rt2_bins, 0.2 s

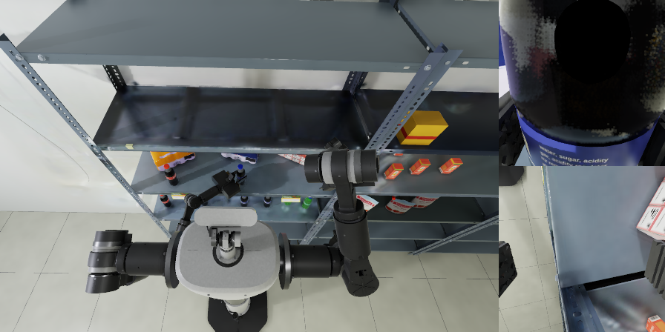R 413 -417 536, 28 2 -96, 96 -2 28, 80. L 483 -24 456, 63 -77 -8, -77 -64 0, 47. Camera -181 -48 1503, 57 -1 -82, 1 -100 2

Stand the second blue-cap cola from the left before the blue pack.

0 128 128 128 128 128 128 0 128 128 127 128 128 128 154
